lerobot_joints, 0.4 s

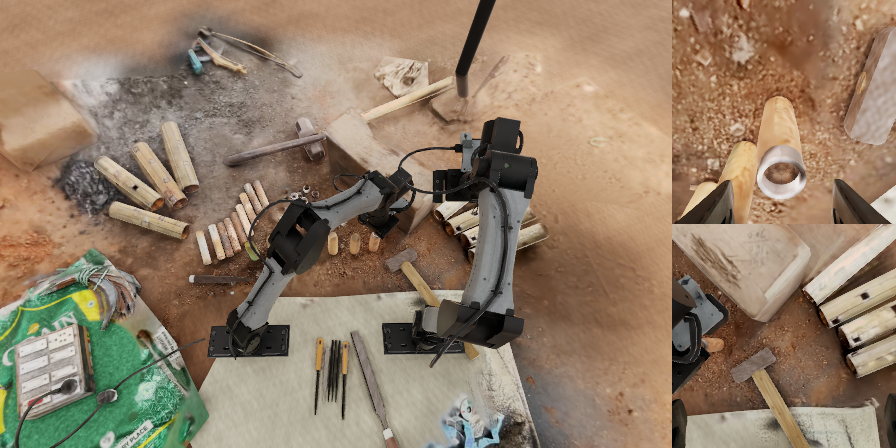R joints -14 76 98 -85 -5 -10, 268 -280 403, 45 -2 -89, -3 -100 0, 98. L joints -49 132 110 -62 1 -3, 306 -127 139, 5 -9 -99, -72 -69 2, 48. Camera -158 -1 1064, 46 0 -89, -2 -100 0
{"right_j1.pos": -13.5, "right_j2.pos": 76.4, "right_j3.pos": 97.9, "right_j4.pos": -85.1, "right_j5.pos": -5.0, "right_j6.pos": -10.5, "right_grip.pos": 100, "left_j1.pos": -49.1, "left_j2.pos": 131.8, "left_j3.pos": 109.8, "left_j4.pos": -62.3, "left_j5.pos": 0.9, "left_j6.pos": -2.8, "left_grip.pos": 49}

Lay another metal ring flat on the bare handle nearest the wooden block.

{"right_j1.pos": -13.5, "right_j2.pos": 76.4, "right_j3.pos": 97.9, "right_j4.pos": -85.1, "right_j5.pos": -5.0, "right_j6.pos": -10.5, "right_grip.pos": 100, "left_j1.pos": -43.7, "left_j2.pos": 133.7, "left_j3.pos": 118.3, "left_j4.pos": -65.7, "left_j5.pos": -0.8, "left_j6.pos": -6.8, "left_grip.pos": 48}
